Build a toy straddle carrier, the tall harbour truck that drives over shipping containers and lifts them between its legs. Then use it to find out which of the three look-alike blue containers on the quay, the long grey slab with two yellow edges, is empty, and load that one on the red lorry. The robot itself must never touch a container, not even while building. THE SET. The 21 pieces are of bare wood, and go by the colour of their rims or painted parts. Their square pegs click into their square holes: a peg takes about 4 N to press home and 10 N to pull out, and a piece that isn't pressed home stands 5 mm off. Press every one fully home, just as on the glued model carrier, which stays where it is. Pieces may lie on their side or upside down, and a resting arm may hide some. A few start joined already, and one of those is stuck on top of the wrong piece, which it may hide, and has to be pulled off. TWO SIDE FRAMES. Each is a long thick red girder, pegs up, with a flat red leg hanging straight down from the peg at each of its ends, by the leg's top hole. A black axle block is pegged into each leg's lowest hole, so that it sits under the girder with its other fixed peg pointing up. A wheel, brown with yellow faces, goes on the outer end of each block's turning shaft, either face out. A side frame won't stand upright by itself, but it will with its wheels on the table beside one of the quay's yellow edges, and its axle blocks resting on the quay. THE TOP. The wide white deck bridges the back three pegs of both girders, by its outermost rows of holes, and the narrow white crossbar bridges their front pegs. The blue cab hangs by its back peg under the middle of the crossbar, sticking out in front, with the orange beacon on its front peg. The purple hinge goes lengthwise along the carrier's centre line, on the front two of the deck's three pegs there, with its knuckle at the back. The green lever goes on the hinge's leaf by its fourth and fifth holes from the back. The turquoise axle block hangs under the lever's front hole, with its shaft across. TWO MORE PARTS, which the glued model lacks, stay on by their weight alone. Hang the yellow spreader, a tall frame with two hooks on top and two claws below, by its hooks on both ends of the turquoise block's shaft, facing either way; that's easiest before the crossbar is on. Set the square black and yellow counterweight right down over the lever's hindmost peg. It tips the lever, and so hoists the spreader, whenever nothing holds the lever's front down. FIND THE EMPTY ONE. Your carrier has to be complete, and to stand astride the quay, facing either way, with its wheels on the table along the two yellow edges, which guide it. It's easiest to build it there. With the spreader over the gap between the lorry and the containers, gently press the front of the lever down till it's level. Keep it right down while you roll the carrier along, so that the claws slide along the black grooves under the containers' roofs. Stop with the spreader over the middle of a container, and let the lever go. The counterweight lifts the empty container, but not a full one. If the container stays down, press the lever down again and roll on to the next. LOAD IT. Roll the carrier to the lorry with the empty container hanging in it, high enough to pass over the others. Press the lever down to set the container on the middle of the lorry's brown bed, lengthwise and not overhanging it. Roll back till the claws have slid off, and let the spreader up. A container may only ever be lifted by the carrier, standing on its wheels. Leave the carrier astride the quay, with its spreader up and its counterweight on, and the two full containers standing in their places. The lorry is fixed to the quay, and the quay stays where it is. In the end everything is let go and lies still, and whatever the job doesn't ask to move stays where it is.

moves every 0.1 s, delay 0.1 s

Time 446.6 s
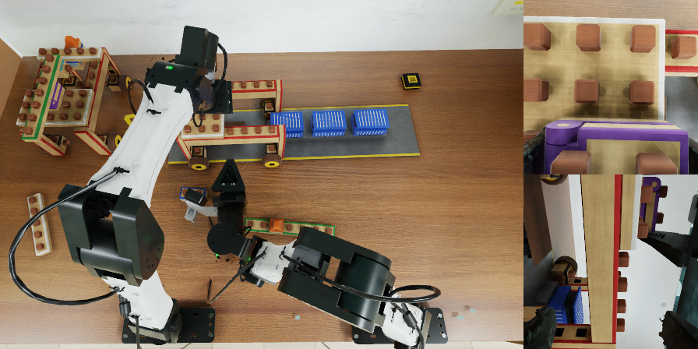C569 R481663319497501600502400502065 L468655355498589546600500505070

L500496502
L500496502
R514493500 L500475497503500500500
R527486499 L500454491506500500500
R543475496500501501500 L504446485506502500500
R551464498500502503500 L508443479506505501500
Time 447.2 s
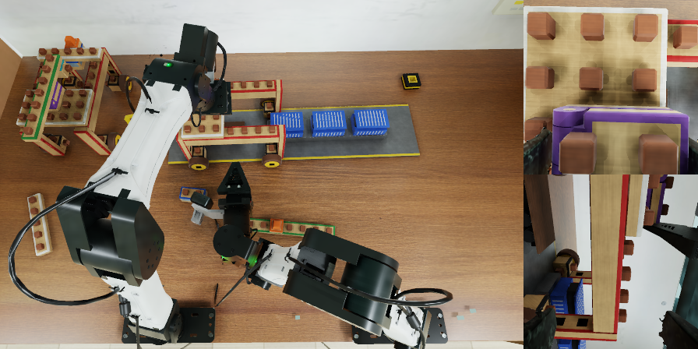C569 R486662317497503600499400503065 L467653353498590543600500504070

R561463495500501504500 L515458470502512505500
R566467491499500503500 L520476465498518508500
R565473488499500503500 L524489461494524511500
R561475488499499503500 L526496459492528512500
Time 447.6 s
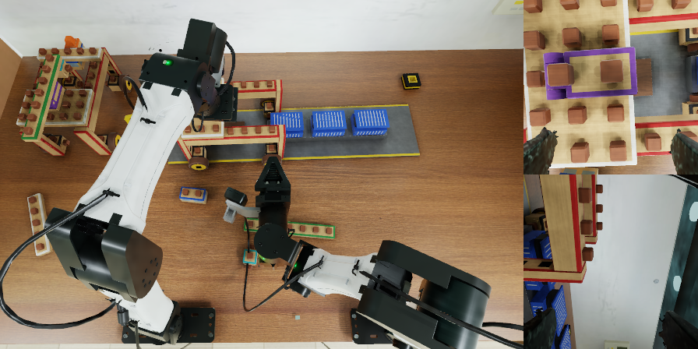C569 R507651315499504600500400504065 L473646343499592538600504493070

R555479488499499503500 L525499459492530513483
R551482488499499504500 L524499460493531512483
R550483488499500504500 L523504462493531512492
R552484487498501504500 L522509463491531512500
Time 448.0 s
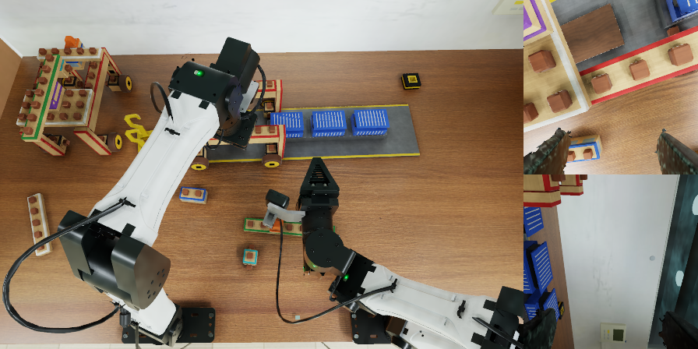C569 R529642310501506600500400506065 L484650328498597524590512459054

R556482486498503505500 L522511461491533512500
R559481485499505506500 L524513460490535512500
R557477485501507507500 L525518457489538513500
R554474486501508507500 L527521456489540514500
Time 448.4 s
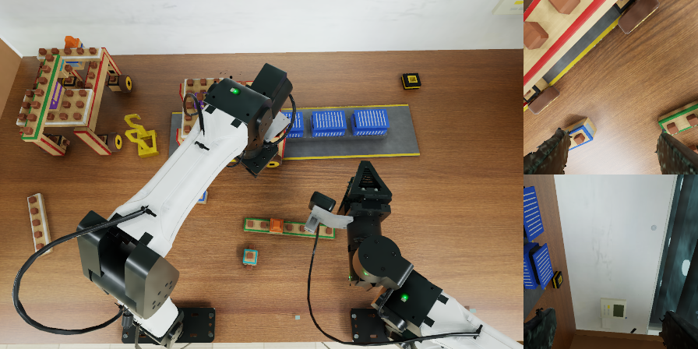C569 R548636305507509599502400509065 L491654317494599515573514433054

R551475486501510506500 L526525457488540514500
R549471487502511507500 L524528459488539514500
R547470487503513507500 L520529464488536513500
R546473487502514506500 L517527466489534513500
